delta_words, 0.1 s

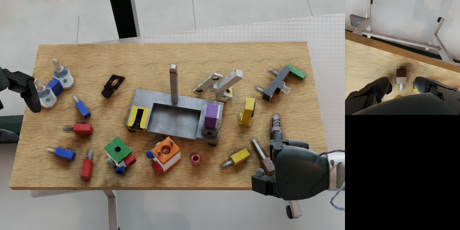R 165 684 239, -15 91 39, -93 0 -36, 38, tips -27 55 124, -26 100 122, -53 37 50. L -256 556 281, 58 73 -34, 38 13 92, 50, tips 22 51 121, 23 108 118, 49 35 46. Camera 803, -3 89 46, 100 3 0

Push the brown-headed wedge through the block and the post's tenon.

R right 1 down 7 away 2 cw 1 close 3t500500500 L right 0 open 6t500501500i500500500
